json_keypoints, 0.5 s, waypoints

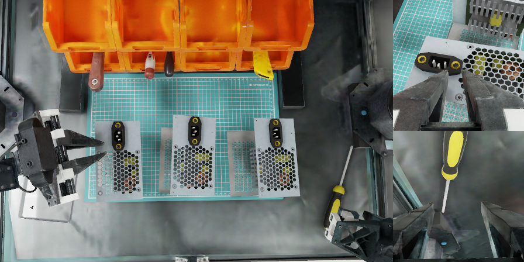R -220 -317 121, 36 -5 -93, 20 98 2, 47. L -91 162 190, 23 -76 -61, -97 -25 -5, 13. Camera -161 1 806, 16 -2 -99, -2 -100 2
{"right": {"points": [-263.6, -310.4, 233.1, -227.2, -349.2, 120.5, -213.8, -283.8, 122.1]}, "left": {"points": [-118.7, 252.8, 263.4, -107.2, 157.9, 189.0, -75.5, 166.3, 190.5]}}

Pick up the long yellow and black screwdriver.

{"right": {"points": [-277.1, -296.3, 162.8, -233.0, -349.2, 58.8, -209.5, -285.7, 58.6]}, "left": {"points": [-118.7, 252.8, 263.4, -106.9, 158.1, 188.9, -75.8, 166.2, 190.4]}}
